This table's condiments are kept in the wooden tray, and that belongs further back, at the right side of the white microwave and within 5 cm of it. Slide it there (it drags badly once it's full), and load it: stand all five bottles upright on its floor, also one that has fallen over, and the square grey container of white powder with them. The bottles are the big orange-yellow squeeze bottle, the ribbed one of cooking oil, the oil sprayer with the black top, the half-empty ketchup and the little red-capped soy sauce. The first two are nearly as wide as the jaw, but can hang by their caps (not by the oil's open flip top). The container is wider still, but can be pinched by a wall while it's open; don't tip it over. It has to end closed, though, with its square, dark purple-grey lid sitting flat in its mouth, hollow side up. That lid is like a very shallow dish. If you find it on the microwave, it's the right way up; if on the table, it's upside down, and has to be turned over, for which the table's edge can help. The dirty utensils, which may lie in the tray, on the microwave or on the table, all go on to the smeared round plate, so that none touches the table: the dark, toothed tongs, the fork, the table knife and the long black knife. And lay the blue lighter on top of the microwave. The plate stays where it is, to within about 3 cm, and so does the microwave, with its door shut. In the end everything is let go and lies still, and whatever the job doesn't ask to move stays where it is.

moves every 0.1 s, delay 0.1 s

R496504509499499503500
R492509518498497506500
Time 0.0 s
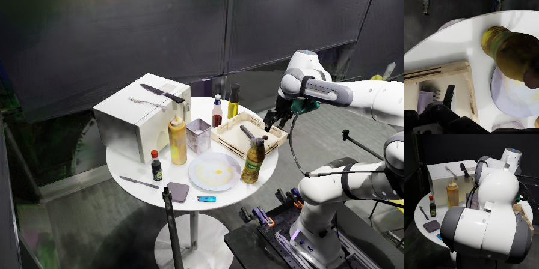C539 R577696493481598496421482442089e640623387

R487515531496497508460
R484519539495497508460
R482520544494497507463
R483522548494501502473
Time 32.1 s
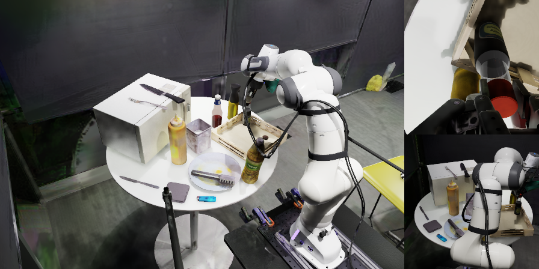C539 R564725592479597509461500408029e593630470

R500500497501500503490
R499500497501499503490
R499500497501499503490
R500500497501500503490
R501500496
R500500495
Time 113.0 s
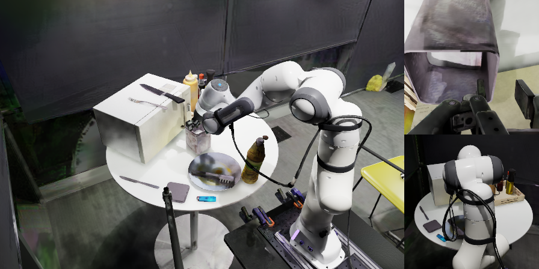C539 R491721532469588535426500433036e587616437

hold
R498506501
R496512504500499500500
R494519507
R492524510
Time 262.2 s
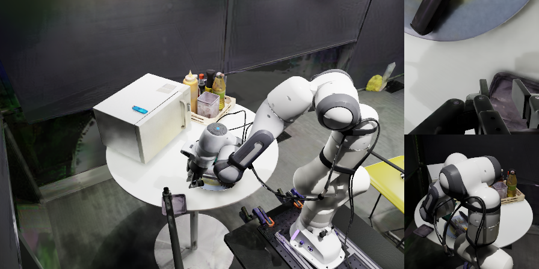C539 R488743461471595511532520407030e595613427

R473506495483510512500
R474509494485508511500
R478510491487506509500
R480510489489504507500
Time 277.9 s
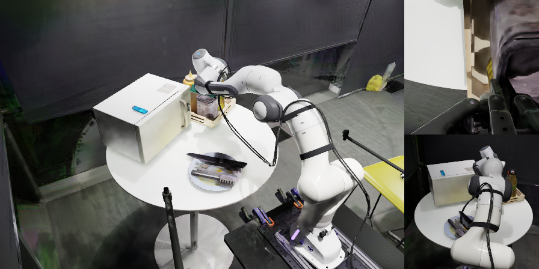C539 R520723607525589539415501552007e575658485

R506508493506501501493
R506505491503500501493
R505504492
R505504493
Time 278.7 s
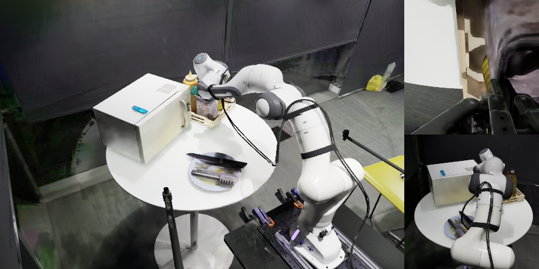C539 R520725607523587544415496552007e577653483

R504506492
R503508492
R501509494
R501507496
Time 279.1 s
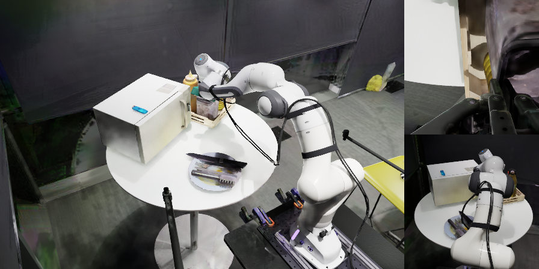C539 R521724606523586545415495552007e578651482

R501507497
R501506498
R500506498
R500505498
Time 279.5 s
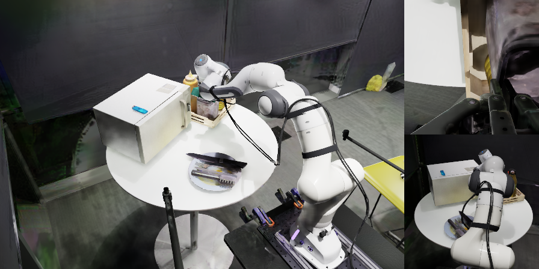C539 R522725606523586545415496552007e578650482

R500503499
R500503499
R500503499
R500503499
R500503499
R500503499
R500503499
R500503499
R500503499
R500503499
R500502499
R500501499
R500501499499500499515
R500501499499500499515
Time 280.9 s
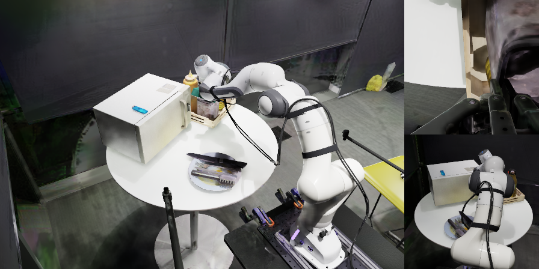C539 R522725606523586545415496552007e578650482

R499501499499500499515
R498498502501500500505
R497497504
R497497504
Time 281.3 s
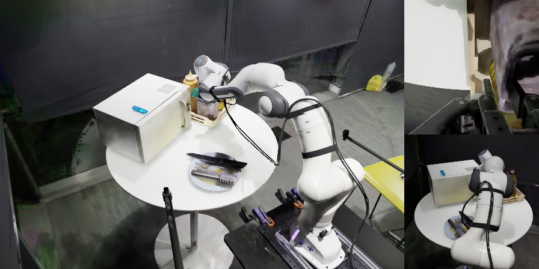C539 R522726605525587543415498553022e578650482

R497497504
R497497504
R497497504
R497497504
R497497504
R496490503
R497484503
R494473497
R493465490
R492448482
R492433474
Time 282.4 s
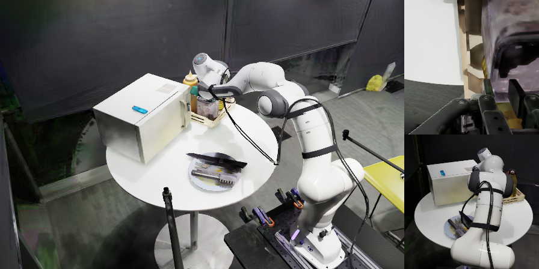C539 R520721605523586546415495552022e577649481

R492423470498501499540
R493420469498500499540
R496432473497500499540
R498446478497500499540
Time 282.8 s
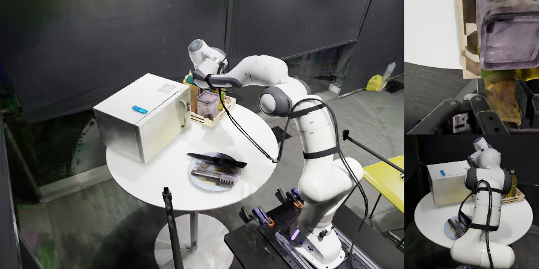C539 R515700598523586546415495552039e577644476

R501468485497500499540
R503484491498500499535
R504494495498500499526
R505496495498500499516
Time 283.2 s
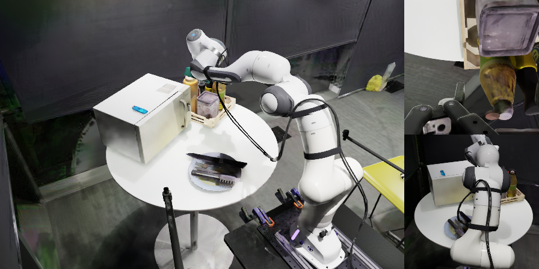C539 R514691595523586546415495552077e577641474

R505496495498500499507
R505497495
R505496496
R504495497
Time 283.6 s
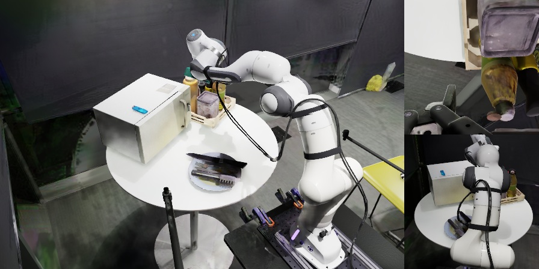C539 R514691594524586545415496552089e577641474

R503495498
R502497499
hold
hold
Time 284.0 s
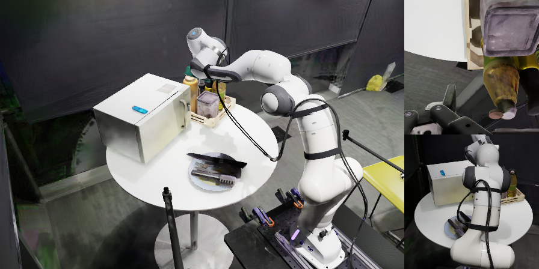C539 R515690594524586544415496552089e577641473

hold
hold
hold
hold
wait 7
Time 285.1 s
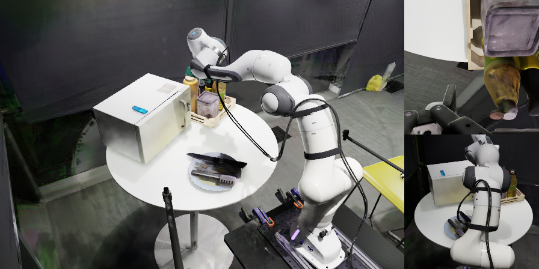C539 R515690593524586544415497553089e577640473

hold
hold
hold
hold
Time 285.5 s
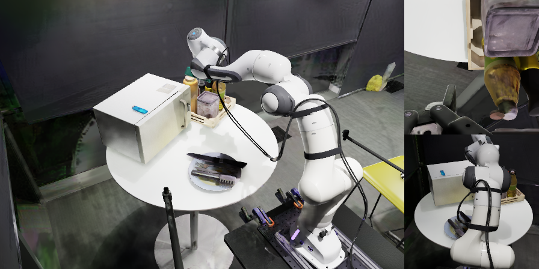C539 R515690593524586544415497553089e577640473

hold
hold
hold
hold
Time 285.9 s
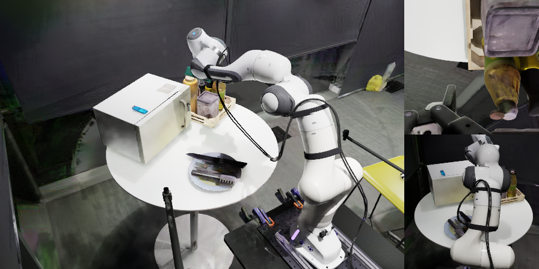C539 R515690593524586544415497553089e577640473

done
